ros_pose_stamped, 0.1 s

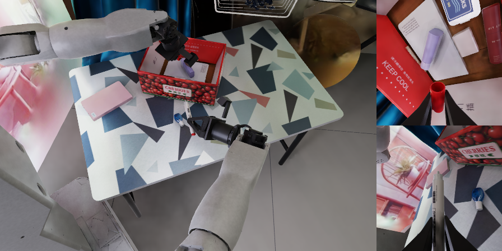R 559 -15 122, -32 91 -26, 66 2 -75, 14. L 685 244 128, 31 20 -93, -93 -14 -34, 16. Camera 261 -376 869, 32 41 -86, 79 -61 0
right_pose: {position: {x: 0.5591, y: -0.0148, z: 0.1224}, orientation: {x: -0.693, y: -0.385, z: -0.104, w: 0.600}}
right_gripper: {position: 0.0143}
left_pose: {position: {x: 0.6853, y: 0.2444, z: 0.1276}, orientation: {x: -0.753, y: 0.631, z: -0.056, w: 0.178}}
left_gripper: {position: 0.0156}

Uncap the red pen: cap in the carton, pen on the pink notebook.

right_pose: {position: {x: 0.5574, y: -0.0134, z: 0.1218}, orientation: {x: -0.691, y: -0.386, z: -0.104, w: 0.602}}
right_gripper: {position: 0.0000}
left_pose: {position: {x: 0.6872, y: 0.2534, z: 0.1053}, orientation: {x: -0.747, y: 0.646, z: -0.039, w: 0.148}}
left_gripper: {position: 0.0000}
